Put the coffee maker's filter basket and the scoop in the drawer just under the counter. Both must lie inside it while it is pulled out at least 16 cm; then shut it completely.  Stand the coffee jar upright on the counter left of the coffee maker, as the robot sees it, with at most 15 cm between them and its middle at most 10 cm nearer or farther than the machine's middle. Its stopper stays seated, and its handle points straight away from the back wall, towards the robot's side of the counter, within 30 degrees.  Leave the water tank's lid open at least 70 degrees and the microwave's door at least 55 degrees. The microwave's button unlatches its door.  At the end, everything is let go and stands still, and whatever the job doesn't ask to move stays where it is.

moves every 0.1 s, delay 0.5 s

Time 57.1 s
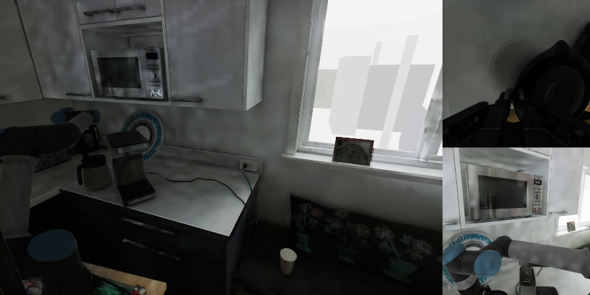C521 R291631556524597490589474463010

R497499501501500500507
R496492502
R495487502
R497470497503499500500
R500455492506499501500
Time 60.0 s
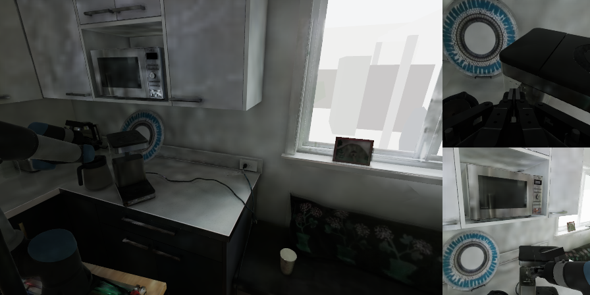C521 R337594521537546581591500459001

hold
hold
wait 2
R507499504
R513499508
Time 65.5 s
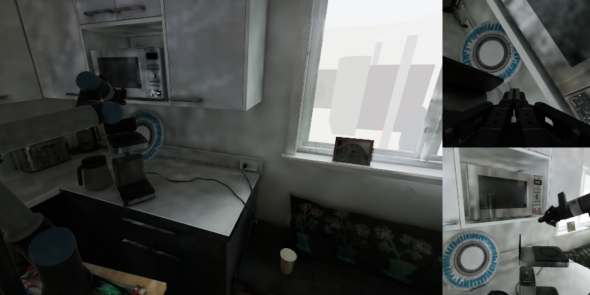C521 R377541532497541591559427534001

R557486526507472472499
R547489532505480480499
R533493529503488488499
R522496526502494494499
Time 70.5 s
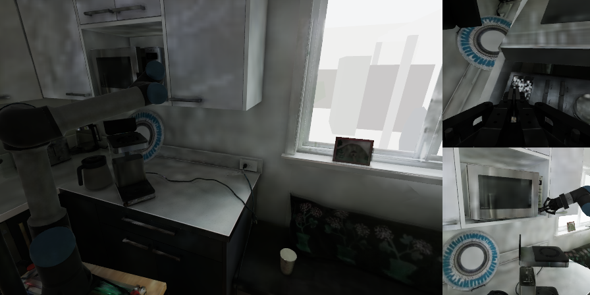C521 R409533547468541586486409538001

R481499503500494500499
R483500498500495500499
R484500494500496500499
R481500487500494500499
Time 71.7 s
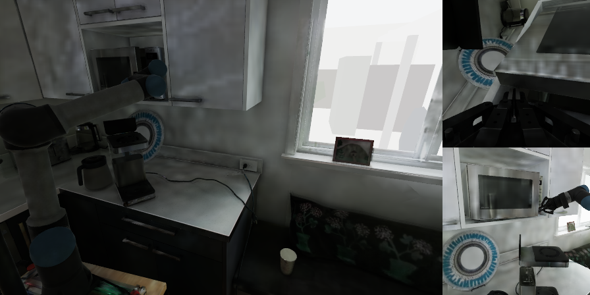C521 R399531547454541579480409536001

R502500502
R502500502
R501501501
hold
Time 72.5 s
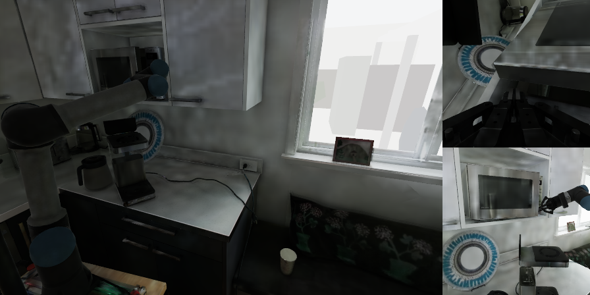C521 R402531549455541579480409536001

hold
R499500502
R498501503
R498501504
R498501504
R499501504
R498501503
R498501503
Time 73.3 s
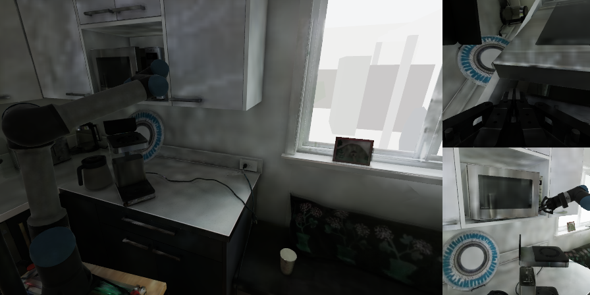C521 R402531549455541579480409536001

R497500502
R497500502
R497500502
R497501502
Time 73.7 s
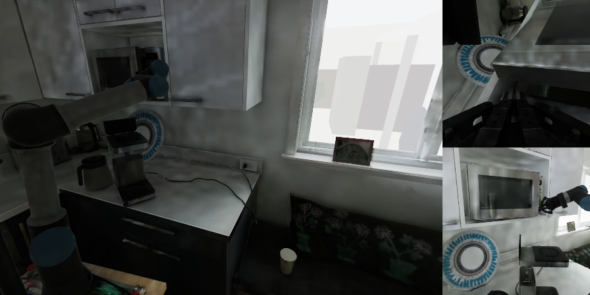C521 R401532550454541579480409536001

R497501502
R496501502
R496501502
R496502503
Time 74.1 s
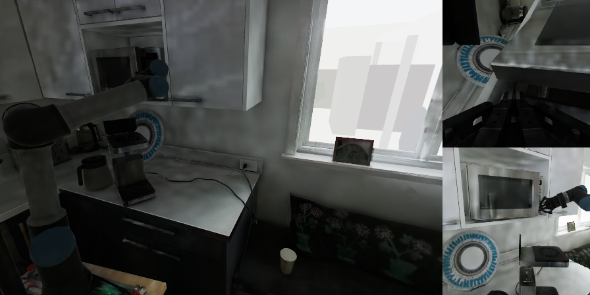C521 R401531550455541579480409536001

R496502503
R496502503
R496501502
R497501502
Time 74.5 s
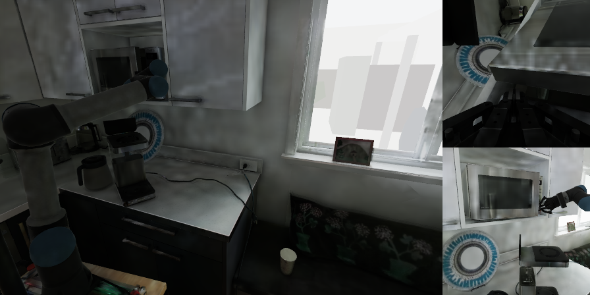C521 R400531551455541579480409536001

R498501502
R499501501
hold
hold
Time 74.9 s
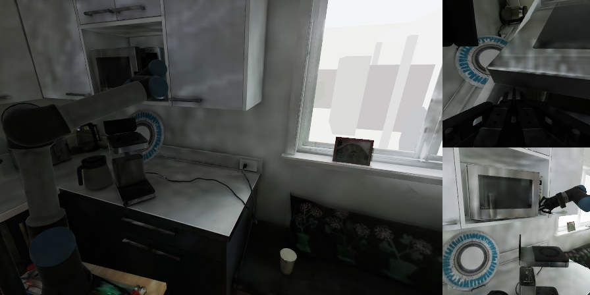C521 R399531551455541579480409536001

hold
R497501496500499500499
R494501492
R492501487500497500499
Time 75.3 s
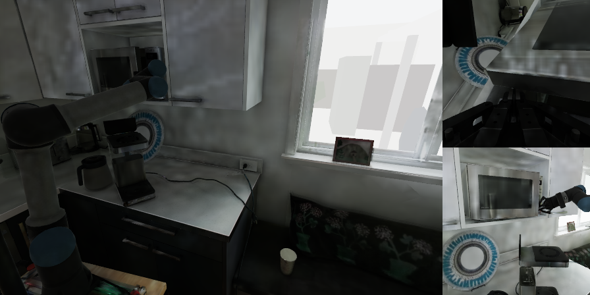C521 R398532552455541579480409536001

R490499483500497500499
R486498478500494500499
R482498473500491500499
R477497467501488500499
R473497462501485500499
R466496456501484500499
R461495452501484500499
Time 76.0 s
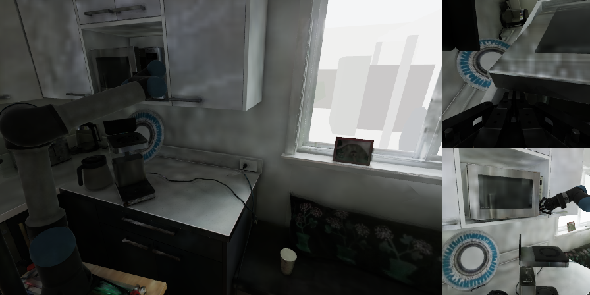C521 R396532549453541578479409536001

R453495448501485500499
R448494446501487500499
R444494446501490500499
R441495448501493500499
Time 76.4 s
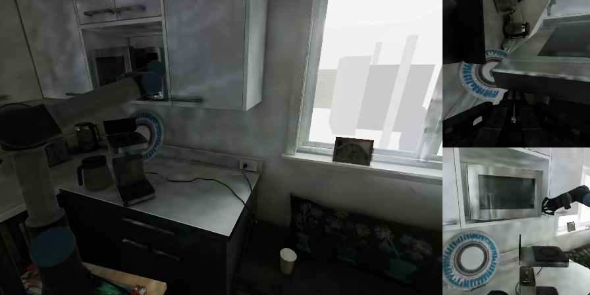C521 R391533542445541572476409534001

R442496452501496500499
R443497456
R439498458501501499499
R435498458501503499499
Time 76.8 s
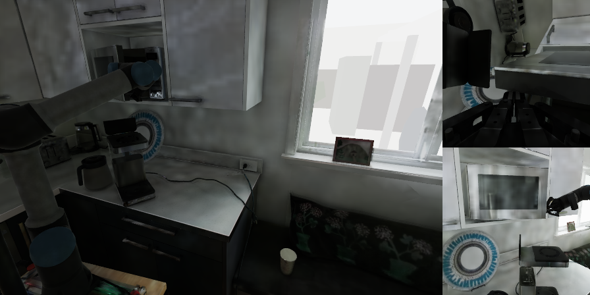C521 R380533530436541565472409530001

R436498462501505500499
R438498466501506500499
R435498469501508500499
R432498470500509500499
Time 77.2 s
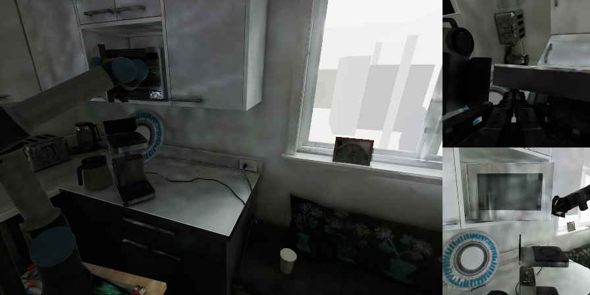C521 R366532519434541563471409529001

R427498472500510500499
R424498474500510500499
R429498478501510500499
R435498481501509500499
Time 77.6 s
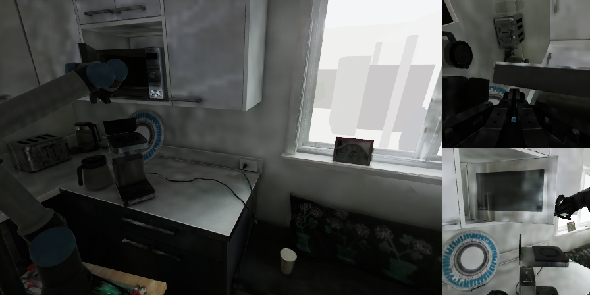C521 R353532511436541565472409530001

R453498486501507500499
R469498490501504501499
R483498494
R491498496
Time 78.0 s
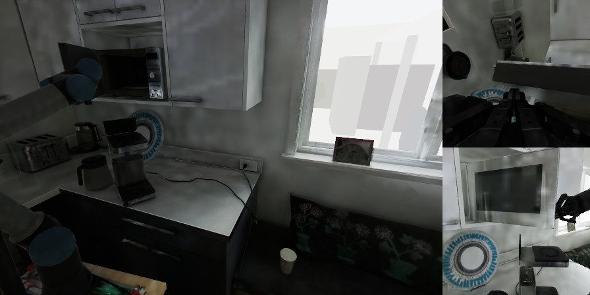C521 R334532505442542570474409533001

R495498497
R497498498
R499499498
hold
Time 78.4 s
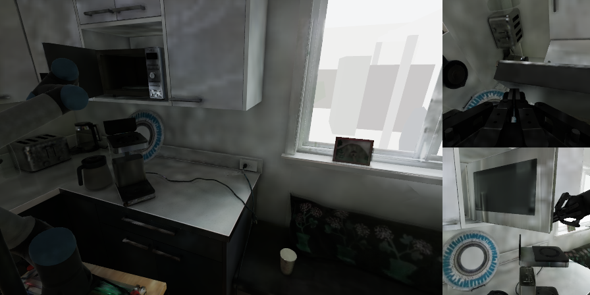C521 R323532502446541573476409534001

hold
hold
hold
R514500497500500500514
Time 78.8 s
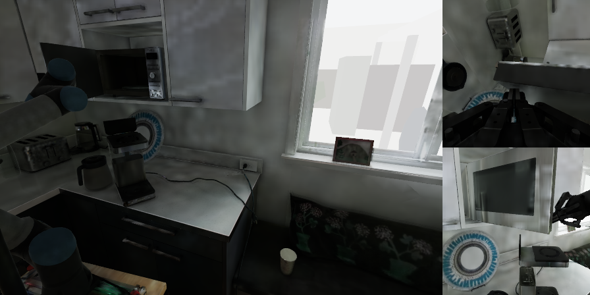C521 R322532501446541574477409534001

R526499493500500500507
R532498490500500500527
R534496488501500500527
R533494487501500500536
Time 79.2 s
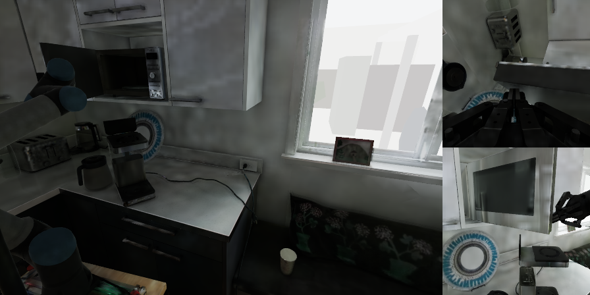C521 R322531501446541574477409533001

R532493487501500500537
R530493487501500500540
R530493486500500500538
R529493486500500500540
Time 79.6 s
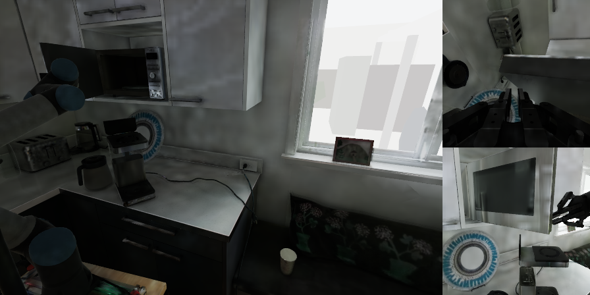C521 R328532499446541573477409534010

R529493486500501500539
R522494489501501500529
R515495493501500500521
R508496496501500500509
